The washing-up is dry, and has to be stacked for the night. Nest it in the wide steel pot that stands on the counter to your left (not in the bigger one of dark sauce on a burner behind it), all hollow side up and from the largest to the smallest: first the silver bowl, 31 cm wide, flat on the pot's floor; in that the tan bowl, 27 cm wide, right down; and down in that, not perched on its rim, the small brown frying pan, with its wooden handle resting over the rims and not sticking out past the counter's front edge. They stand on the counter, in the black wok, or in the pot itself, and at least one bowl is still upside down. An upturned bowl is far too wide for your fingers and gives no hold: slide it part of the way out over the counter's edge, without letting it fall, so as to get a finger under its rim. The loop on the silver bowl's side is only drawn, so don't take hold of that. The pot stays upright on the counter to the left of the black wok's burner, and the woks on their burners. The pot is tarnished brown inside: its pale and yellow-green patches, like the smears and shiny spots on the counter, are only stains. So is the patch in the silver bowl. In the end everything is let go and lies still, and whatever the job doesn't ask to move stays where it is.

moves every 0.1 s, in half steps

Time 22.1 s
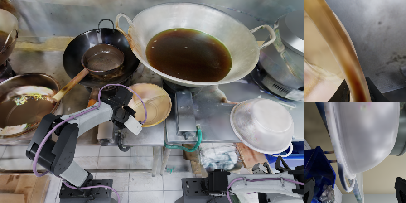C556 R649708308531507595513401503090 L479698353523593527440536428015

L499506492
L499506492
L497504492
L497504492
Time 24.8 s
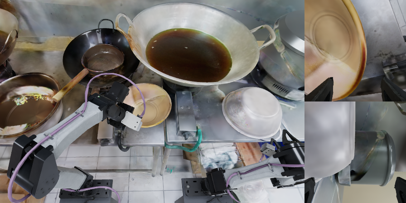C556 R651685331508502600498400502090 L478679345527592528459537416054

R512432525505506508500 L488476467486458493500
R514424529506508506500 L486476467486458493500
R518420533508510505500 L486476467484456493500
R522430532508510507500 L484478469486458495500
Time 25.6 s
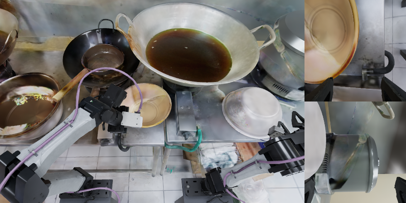C556 R651663342505496600498400496090 L478672337529592528495530405054

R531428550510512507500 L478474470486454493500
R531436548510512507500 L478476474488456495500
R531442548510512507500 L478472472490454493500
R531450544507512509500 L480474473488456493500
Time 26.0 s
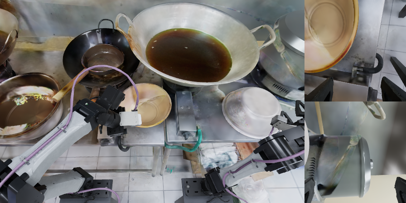C556 R651653349505492600498400492090 L477669334529591528514525404054

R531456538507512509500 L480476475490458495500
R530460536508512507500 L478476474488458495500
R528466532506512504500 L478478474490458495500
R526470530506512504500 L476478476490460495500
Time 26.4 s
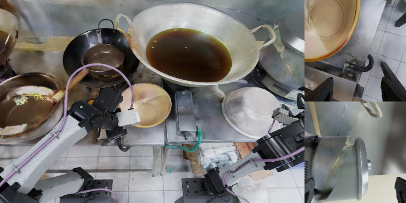C556 R653649356505490599500400490090 L476665329530591529533518407054

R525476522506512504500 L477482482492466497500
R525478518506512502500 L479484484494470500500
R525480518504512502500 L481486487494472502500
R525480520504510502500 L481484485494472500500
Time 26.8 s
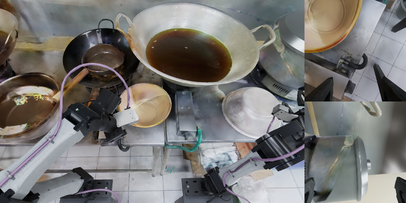C556 R653648358506490599500401490090 L475664327530591529543514411054

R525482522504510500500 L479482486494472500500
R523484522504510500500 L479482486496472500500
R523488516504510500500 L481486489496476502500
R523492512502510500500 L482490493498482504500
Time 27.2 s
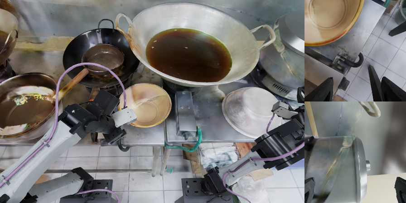C556 R653646360506490599501401489090 L474662325531591529552510415054

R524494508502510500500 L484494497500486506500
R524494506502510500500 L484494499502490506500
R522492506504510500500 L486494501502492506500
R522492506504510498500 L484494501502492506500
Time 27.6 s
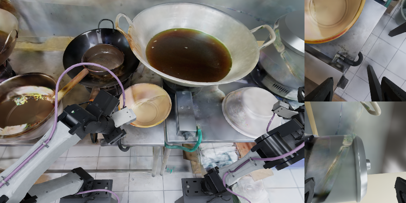C556 R654646361508489599501401489090 L473661325529591530555509417054

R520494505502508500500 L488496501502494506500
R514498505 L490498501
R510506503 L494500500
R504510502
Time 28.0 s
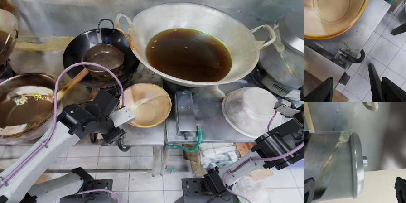C556 R656644361511488599499401488090 L472661325526591531556511418054

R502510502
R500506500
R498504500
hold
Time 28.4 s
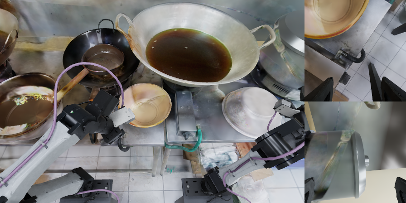C556 R656645361511489599501401488090 L472661325526591531556511418054

hold
R501506510497498508500
R504512522495498516500
R507520539490500529500
R510524551485502539500
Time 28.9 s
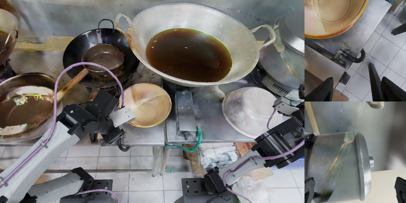C556 R656646364511491599506401491090 L472661325526591531556511418054

R512530555481504547500
R516536555478506553500
R514542551474508554500
R513550549472508558500
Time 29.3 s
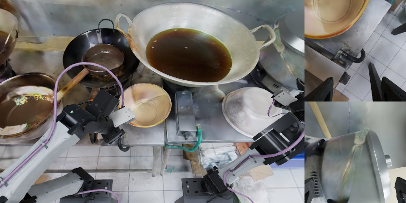C556 R657649374512502599525403499090 L472661325526591531556511418054

R509552547472508558500
R505552546470508558500
R501552544470508558500
R497550544470510558500
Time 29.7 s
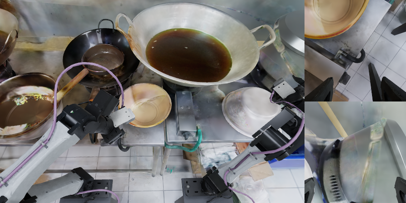C556 R659655384513520597550414512090 L472661325526591531556511418054

R493548542470510556500
R491548539468510556500
R487548537468510556500
R486548535468510556500
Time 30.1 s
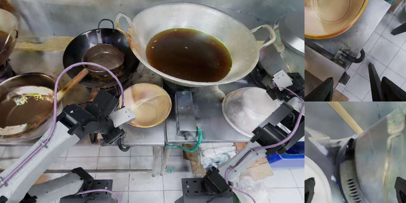C556 R658659392510536593568430520090 L472661325527591531556511418054

R482550533468512558500
R478552531468512558500
R474552528468514556500
R470550526468514556500
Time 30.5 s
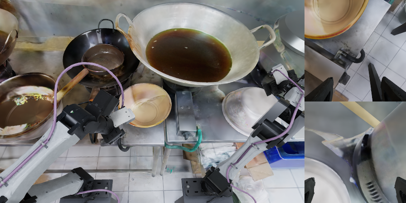C556 R656665399504551586583451525090 L472661325527591531556511418054

R466550524468514556500
R462548521466516554500
R459550513466516552500
R458548505469516546500
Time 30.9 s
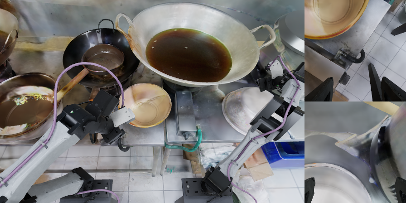C556 R653670404498562579592471525090 L472661325527591531556511418054

R462544499473514540500
R468538496476514534500
R476528496480512527500
R478522496484510523500
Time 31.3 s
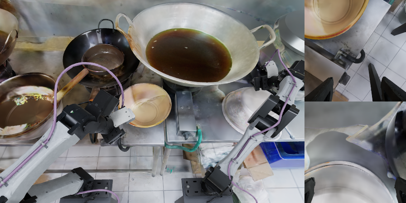C556 R649676405493570571597488522090 L472661325527591531556511418054

R480520497486508521500
R480520499489506519500
R482520501489506517500
R482518499491506515500
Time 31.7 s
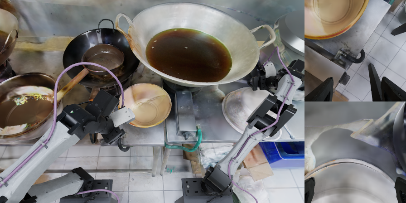C556 R646678405490574566598496519090 L472661325527591531556511418054

R486510499493504512500
R490504499497502510500
R494502502499502508500
R494502502500500506500
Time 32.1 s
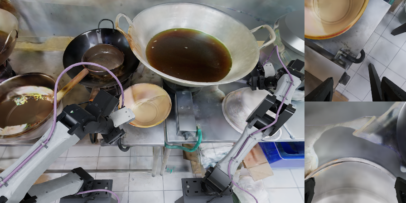C556 R645679405489576565598499518090 L472661325527591531556511418054

R494502502500500506500
R496500502
R496500502
R496498502
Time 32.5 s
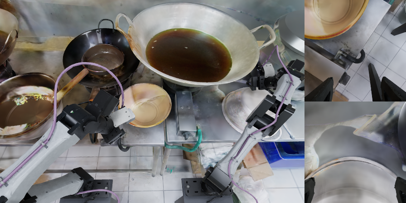C556 R645680405489576564598500517090 L472661325527591531556511418054

R496498502
R496498502
R498498502
hold
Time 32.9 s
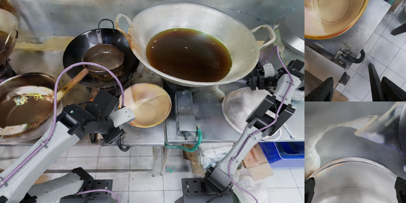C556 R645680405487576564598501518090 L472661325527591531556511418054

hold
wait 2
R493518516
R486538531500496500500
R479564541500494500500
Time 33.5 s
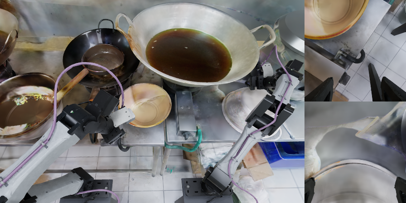C556 R643682407486575564598502519090 L472661325527591531556511418054

R479584543500492500500
R488560529
R502544498
R512534473
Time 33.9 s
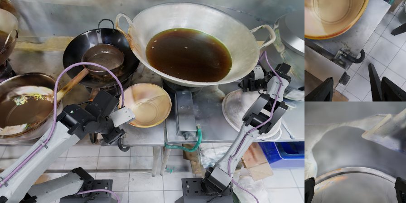C556 R640692412483574565597501523090 L472661325527591531556511418054

R516522445
R520520419
R529522402492504499500
R531524394488506499500
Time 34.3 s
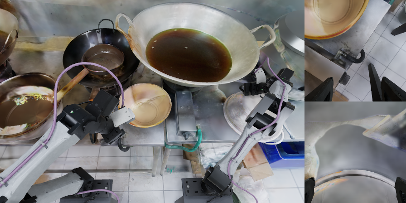C556 R641691405483571568597500525090 L472661325527591531556511418054

R532526390488506499500
R530526390486504499500
R523528397486504501500
R519528405486504501500
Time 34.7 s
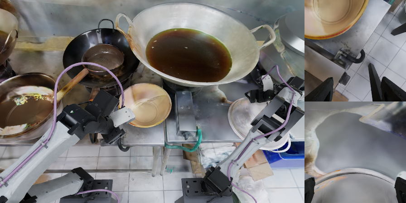C556 R645690394484570569597499524090 L472661325527591531556511418054

R511526423484504501500
R504522438484504501500
R501498456484504501500
R501474464484504501500
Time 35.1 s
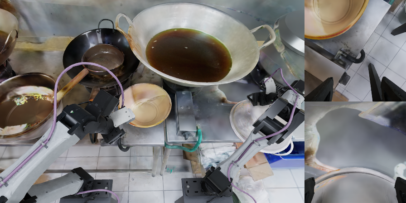C556 R647690391484570569597499524090 L472661325527591531556511418054

R512444467492506495500
R528418472505508490500
R554408472519510481500
R574394471534510472500
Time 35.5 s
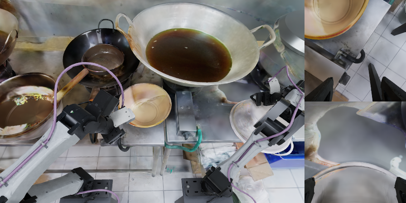C556 R650685387486571569598499521090 L472661325527591531556511418054

R584392470543510465500
R585402466547508463500
R562424476536504468500
R560432474534502466500
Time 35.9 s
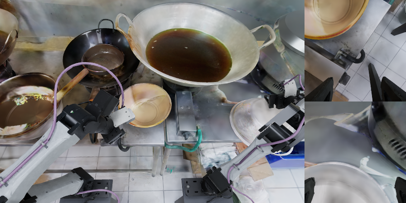C556 R662677382498559581598485513090 L472661325527591531556511418054

R562432468535500460500
R554434470531500464500
R563430456531502458500
R566426450531502454500
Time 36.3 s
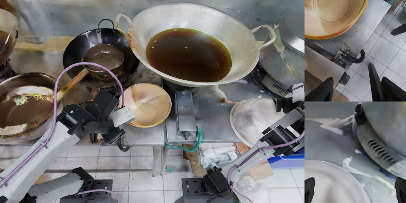C556 R671675377506548587596473509090 L472661325527591531556511418054

R554434452529502458500
R556434444527502454500
R554434438525502452500
R548434439523500452500
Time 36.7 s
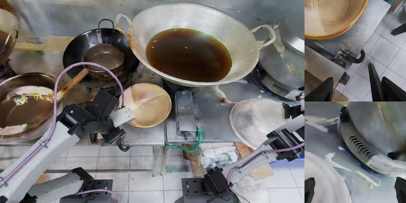C556 R680673368514537592591459503090 L472661325527591531556511418054

R547438431522502449500
R543444425520502447500
R537452424516502449500
R532460420512500449500
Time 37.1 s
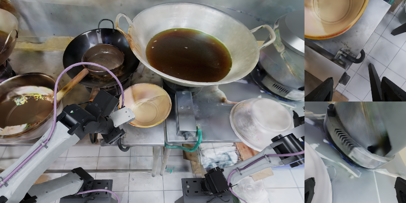C556 R688672357521527594583445497090 L472661325527591531556511418054

R528468418510500447500
R520482415508500448500
R512496413505500450500
R504506414503500452500
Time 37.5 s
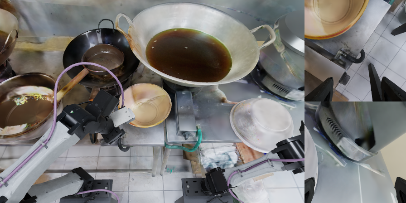C556 R691672343526519595571430494090 L472661325527591531556511418054

R500516416501500454500
R498512442501498464500
R492520445498498468500
R484532441496498468500
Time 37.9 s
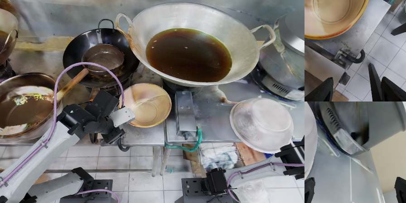C556 R691675333528514595559420494090 L472661325527591531556511418054

R475548430496500470500
R484538441496502476500
R480538442496502474500
R472538446496502472500
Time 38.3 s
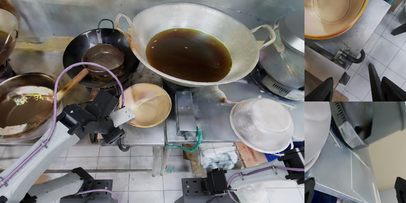C556 R689681324530512595551414495090 L472661325527591531556511418054

R460548437496502470500
R471540450496502478500
R469538450496502476500
R461534451494502472500
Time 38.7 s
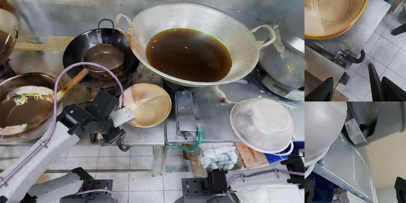C556 R684688316531511594543410496090 L472661325527591531556511418054

R448548446494502472500
R461538455496502478500
R457536461496504478500
R446536468494502475500
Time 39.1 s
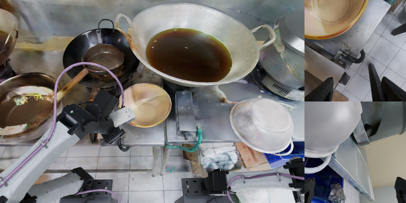C556 R677695310533509594535407497090 L472661325527591531556511418054

R432544465494502474500
R452532469494502477500
R447530478494502477500
R437528490494500475500
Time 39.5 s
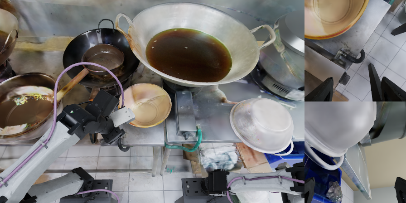C556 R668700306534508594528404499090 L472661325527591531556511418054

R422534495494500477500
R440526494495500482500
R454516499495500482500
R462508503495498482500
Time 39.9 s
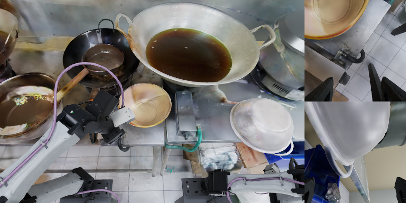C556 R659705306533507594522402500090 L472661325527591531556511418054

R457510507495498486500
R459510507495498488500
R466508506497500490500
R472506504497500492500
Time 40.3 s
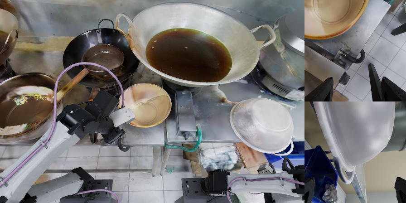C556 R654706307532507595518402502090 L472661325527591531556511418054

R474506504496500494500
R476504504496500494500
R474506504
R474506504498500496500
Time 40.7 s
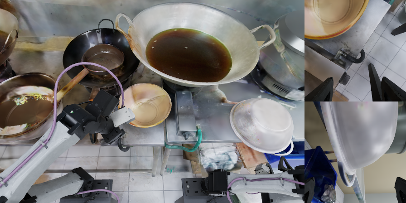C556 R651707308531507595515401503090 L472661325527591531556511418054

R480504503
R486502501
R488500501
R490500501
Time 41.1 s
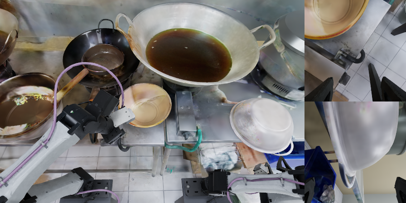C556 R651707308531507595513401503090 L472661325527591531556511418054

R490500499
R490502499
R492502499
hold
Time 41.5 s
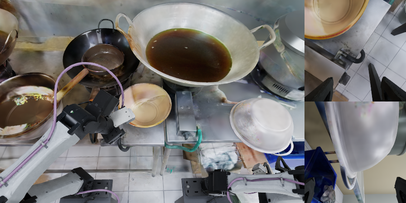C556 R649708308531507595514401503090 L472661325527591531556511418054

hold
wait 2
R506498523500492500500
R513498545502484500500
R517498571502474496500
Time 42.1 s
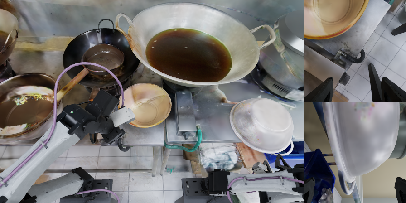C556 R650707312526507596511401504090 L472661325527591531556511418054

R520500584502470496500
R512502561502480500500
R506496553500486494500
R502494552499488490500
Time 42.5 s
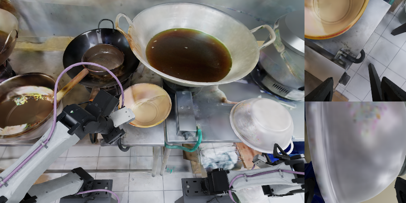C556 R651707323514505599506400504090 L472661325527591531556511418054

R506482551499492490500
R511470547499496492500
R514448529
R519422515502504496500
